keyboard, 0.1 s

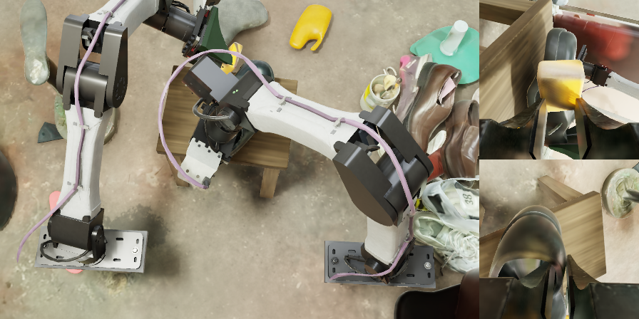R -69 935 344, -44 89 -13, -85 -37 37, 13. L -28 934 508, 89 39 -24, 39 -92 -5, 30. Camera 1292, 0 95 30, 100 0 0

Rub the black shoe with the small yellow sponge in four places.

R> x13 L> a8 r1 s14 q1 x12
